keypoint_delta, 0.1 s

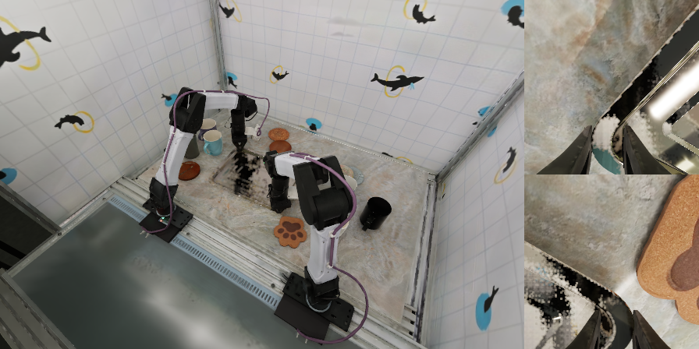R 60 744 499, 1 100 -1, 14 -1 -99, 22. L -105 743 844, -1 100 -3, 12 -3 -99, 20. Camera 783, 0 74 67, 100 0 0

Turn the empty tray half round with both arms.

R499513496503501480497501523 L504518498499502527504499486
